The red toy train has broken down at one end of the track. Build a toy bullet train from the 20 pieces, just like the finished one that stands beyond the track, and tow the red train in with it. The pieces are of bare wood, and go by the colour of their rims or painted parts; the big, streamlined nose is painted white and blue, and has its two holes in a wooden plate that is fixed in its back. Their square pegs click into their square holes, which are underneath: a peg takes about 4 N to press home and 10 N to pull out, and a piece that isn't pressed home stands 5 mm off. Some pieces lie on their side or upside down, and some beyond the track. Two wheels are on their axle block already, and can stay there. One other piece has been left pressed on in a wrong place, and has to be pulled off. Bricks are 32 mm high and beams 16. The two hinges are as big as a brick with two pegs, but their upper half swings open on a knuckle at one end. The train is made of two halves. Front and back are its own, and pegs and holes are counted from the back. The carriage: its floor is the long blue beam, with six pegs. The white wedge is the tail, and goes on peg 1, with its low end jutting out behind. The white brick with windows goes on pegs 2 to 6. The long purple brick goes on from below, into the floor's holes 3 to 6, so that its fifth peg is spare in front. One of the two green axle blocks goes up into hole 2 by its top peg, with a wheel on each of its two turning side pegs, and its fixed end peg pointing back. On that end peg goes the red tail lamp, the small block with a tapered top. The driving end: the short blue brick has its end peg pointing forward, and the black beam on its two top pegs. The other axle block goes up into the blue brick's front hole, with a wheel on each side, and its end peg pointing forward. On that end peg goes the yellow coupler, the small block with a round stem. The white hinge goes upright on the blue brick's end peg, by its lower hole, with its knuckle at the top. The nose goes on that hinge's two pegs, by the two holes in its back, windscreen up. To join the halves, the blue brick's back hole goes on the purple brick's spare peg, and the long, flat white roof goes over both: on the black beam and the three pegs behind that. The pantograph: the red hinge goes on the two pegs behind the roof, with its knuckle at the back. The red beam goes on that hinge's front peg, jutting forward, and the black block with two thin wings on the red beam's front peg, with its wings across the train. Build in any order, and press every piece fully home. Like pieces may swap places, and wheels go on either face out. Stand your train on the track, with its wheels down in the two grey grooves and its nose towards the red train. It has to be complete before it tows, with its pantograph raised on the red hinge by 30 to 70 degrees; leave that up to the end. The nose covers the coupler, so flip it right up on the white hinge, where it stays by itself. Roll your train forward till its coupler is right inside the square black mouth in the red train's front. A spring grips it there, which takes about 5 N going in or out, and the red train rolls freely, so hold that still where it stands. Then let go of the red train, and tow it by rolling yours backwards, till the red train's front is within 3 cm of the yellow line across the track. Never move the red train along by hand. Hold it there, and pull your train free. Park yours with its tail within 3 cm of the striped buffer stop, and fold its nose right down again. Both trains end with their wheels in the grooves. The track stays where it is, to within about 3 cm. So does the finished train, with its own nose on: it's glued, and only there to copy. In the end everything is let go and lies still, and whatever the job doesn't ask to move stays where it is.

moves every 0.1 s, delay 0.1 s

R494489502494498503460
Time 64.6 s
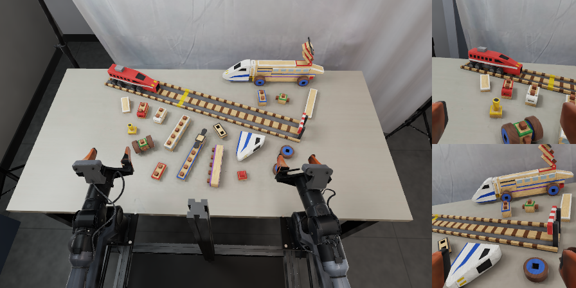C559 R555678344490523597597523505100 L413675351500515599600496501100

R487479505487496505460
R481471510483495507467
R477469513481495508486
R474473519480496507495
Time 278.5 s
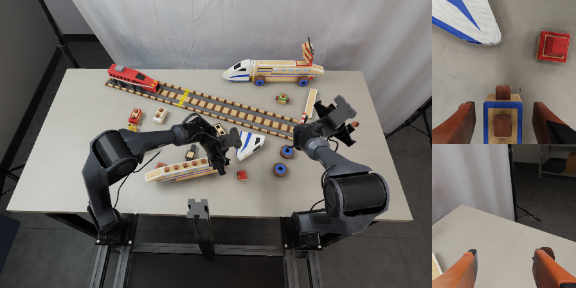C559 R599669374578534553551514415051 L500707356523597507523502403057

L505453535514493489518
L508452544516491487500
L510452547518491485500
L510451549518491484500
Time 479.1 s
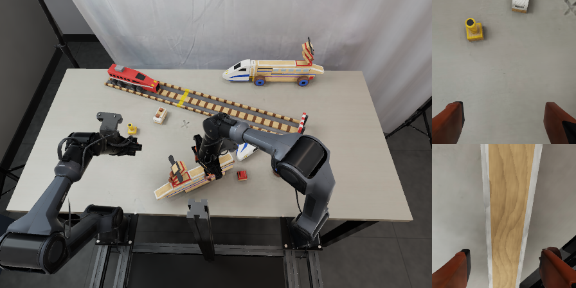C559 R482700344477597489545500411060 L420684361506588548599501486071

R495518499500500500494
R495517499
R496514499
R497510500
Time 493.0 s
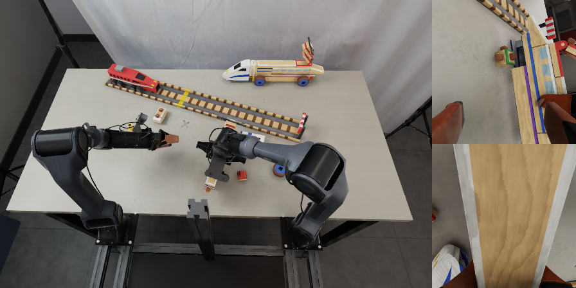C559 R495703357491595530406482529031 L456697371587545520549417472071

R495506507
R493504509502500502490
R493502510503500503490
R494500509502501503490
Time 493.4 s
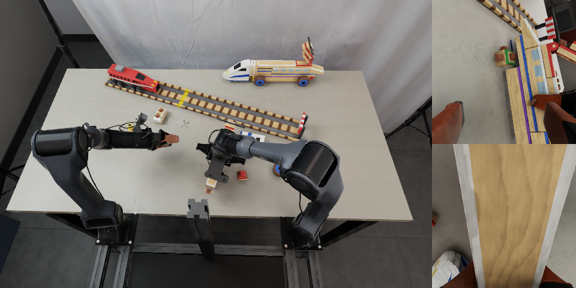C559 R495706357493596529406484529031 L456697371587545520549417472071

R494499507502501503490
R495498506502501503490
R496498506501500503490
R496497505
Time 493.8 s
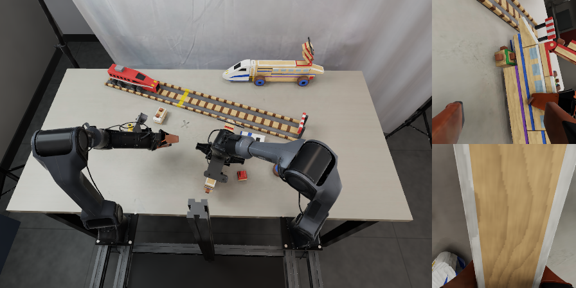C559 R495707358492595530406483529031 L456697371587545520549417472071

R496497505
R496497504
R496497504
R496498504
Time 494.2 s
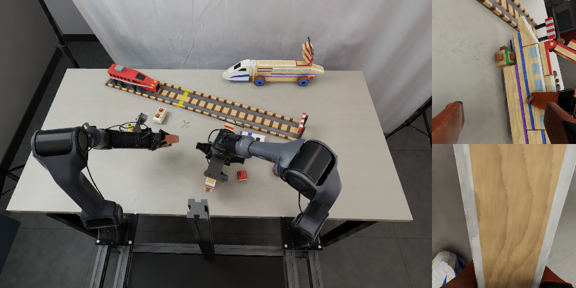C559 R495707358492595530406483529031 L456697371587545520549417472071

R497498503
R497498502
R498498501
hold
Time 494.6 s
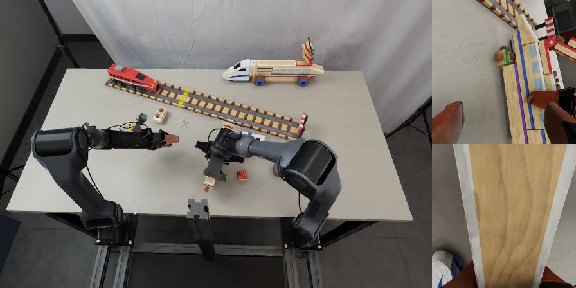C559 R494706359490595530406481529031 L456697371587545520549417472071

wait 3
R500501500501501500490
R500502500
R498502501
R497503500
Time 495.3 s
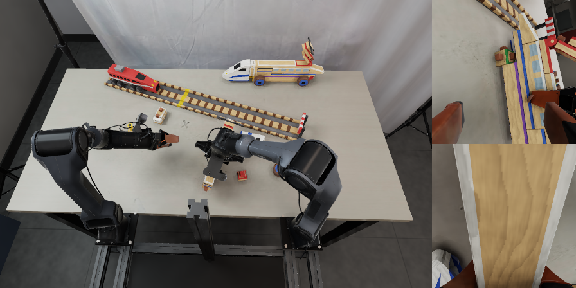C559 R494706360490595531406480529031 L456697371587545520549417472071

R495502500
R494501501
R495501500
R497501499
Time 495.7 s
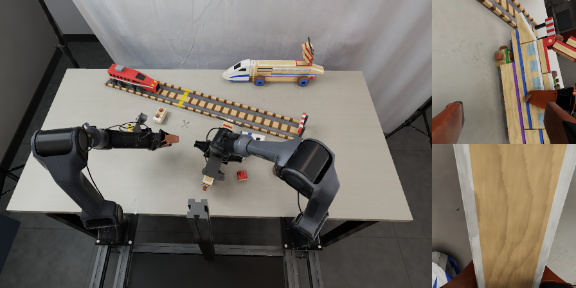C559 R493707360490595531407481530031 L456697371587545520549417472071

R498501499
hold
hold
hold
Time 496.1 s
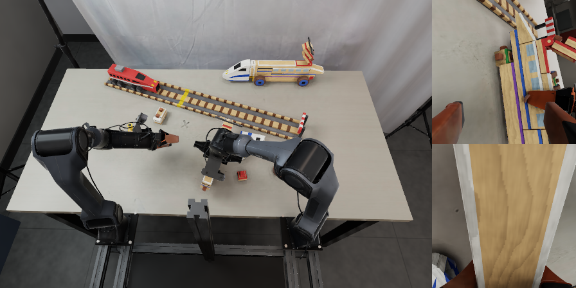C559 R493707360490595531407481530031 L456697371587545520549417472071

hold
hold
hold
hold
